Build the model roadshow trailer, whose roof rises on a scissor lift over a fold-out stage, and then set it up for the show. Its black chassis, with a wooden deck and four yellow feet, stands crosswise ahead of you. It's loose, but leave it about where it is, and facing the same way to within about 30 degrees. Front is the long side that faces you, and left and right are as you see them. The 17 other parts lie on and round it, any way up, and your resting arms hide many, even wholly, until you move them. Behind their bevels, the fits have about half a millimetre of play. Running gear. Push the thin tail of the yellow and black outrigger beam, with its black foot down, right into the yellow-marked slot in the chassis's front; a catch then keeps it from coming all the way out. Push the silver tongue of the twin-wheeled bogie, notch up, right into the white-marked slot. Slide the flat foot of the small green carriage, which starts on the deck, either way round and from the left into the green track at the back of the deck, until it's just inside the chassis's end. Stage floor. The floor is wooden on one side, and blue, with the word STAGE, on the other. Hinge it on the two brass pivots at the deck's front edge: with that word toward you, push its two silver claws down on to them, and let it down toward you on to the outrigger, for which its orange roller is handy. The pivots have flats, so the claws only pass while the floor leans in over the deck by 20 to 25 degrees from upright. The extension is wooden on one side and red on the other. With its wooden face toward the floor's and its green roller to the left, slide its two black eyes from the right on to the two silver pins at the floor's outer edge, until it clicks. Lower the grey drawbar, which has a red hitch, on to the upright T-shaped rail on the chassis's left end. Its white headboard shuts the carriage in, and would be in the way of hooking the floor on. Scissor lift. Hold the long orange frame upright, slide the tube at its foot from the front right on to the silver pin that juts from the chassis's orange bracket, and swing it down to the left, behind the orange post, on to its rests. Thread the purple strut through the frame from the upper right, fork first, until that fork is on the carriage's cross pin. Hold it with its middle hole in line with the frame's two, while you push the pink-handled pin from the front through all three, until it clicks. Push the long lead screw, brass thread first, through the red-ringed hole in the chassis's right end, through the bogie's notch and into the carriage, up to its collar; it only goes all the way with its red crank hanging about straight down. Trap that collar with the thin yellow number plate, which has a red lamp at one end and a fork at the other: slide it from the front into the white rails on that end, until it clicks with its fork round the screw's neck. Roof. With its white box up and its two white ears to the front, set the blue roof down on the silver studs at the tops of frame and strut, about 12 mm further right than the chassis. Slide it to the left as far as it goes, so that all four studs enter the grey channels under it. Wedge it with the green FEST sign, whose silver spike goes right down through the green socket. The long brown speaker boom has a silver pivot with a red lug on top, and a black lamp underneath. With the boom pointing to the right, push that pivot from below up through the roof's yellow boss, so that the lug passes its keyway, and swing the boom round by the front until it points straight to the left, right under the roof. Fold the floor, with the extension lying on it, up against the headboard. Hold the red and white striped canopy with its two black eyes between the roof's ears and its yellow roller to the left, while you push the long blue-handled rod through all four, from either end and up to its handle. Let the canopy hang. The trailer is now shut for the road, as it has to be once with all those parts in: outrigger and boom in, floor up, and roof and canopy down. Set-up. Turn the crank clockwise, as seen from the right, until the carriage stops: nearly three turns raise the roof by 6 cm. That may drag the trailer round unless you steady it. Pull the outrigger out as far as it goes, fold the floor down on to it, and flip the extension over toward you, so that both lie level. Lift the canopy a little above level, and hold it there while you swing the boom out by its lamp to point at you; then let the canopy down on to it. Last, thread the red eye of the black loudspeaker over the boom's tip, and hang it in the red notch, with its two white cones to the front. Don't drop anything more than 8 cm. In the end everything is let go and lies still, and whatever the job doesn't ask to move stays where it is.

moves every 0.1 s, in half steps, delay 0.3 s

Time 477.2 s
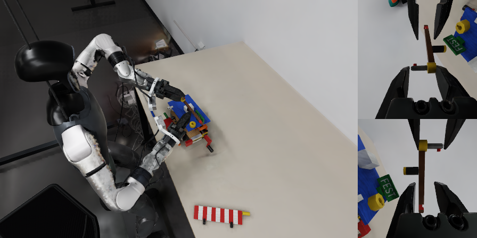C550 R515647380560467573503410456027e462659307 L507639390593520468496589545037e435611431

R513500510
R514500508
R510502507
R506504501
R504504500
